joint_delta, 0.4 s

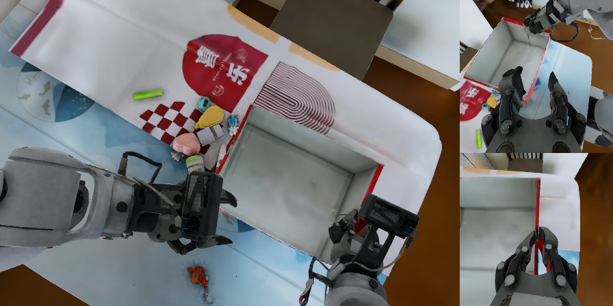R joints -73 -91 79 -112 -93 8 69, 520 -156 202, 78 7 -62, 7 -100 -3, 6. L joints 67 -61 -74 -122 32 -28 -66, 392 45 296, 34 -79 -51, -92 -40 1, 46. Camera 395 42 754, 20 11 -97, 50 -87 0

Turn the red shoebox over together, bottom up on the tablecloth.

R527499484502532463523494 L446467549543499473496501
